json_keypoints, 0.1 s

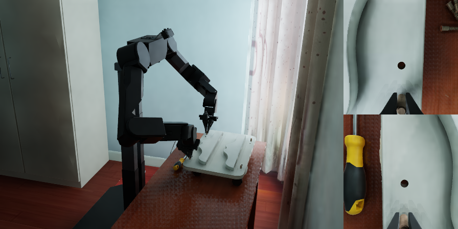R 371 -137 96, 2 35 -94, 100 -5 0, 8. L 385 187 98, -1 -33 -95, -100 1 0, 8. Base. Camera 759 -1605 863, -29 89 -34, 95 31 0
{"right": {"points": [369.5, -179.2, 208.2, 357.6, -136.0, 96.0, 385.2, -137.4, 96.0]}, "left": {"points": [385.5, 226.2, 211.0, 370.9, 187.2, 97.6, 398.6, 186.8, 97.5]}, "base": [0.0, 0.0, 0.000]}

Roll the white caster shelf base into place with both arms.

{"right": {"points": [365.0, -186.5, 208.6, 356.7, -143.6, 96.3, 376.7, -144.6, 96.3]}, "left": {"points": [380.4, 219.7, 211.5, 369.8, 180.4, 98.2, 389.8, 180.2, 98.1]}}
